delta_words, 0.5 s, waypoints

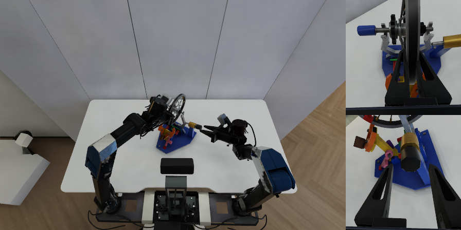R 152 789 459, -80 29 52, 60 38 71, 44. L -22 703 500, 43 61 67, 84 1 -54, 12. Camera 951, -1 82 57, 100 1 0

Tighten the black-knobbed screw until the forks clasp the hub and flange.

R right 0 tipaway 0 open 1 L down 15 tipaway 0 close 12
